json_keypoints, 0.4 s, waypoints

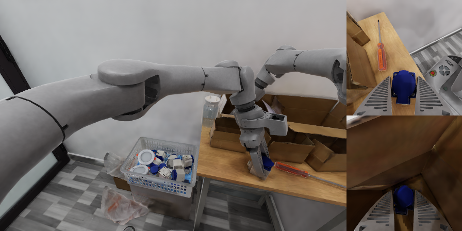R 653 -261 34, 11 39 -91, 78 -61 -17, 52. L 372 -312 37, -26 -40 -88, -76 65 -7, 66. Base. Camera 42 27 470, 84 -1 -54, -1 -100 0
{"right": {"points": [640.5, -308.1, 143.4, 625.4, -239.3, 39.7, 681.6, -283.3, 27.6]}, "left": {"points": [403.6, -263.8, 142.6, 339.7, -284.0, 34.3, 404.4, -339.8, 40.3]}, "base": [0.0, 0.0, 0.000]}

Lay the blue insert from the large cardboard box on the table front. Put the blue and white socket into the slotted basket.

{"right": {"points": [633.5, -320.3, 180.7, 622.8, -253.6, 75.9, 675.5, -294.2, 66.3]}, "left": {"points": [403.4, -255.1, 169.5, 340.9, -276.3, 61.5, 401.5, -329.2, 66.9]}}
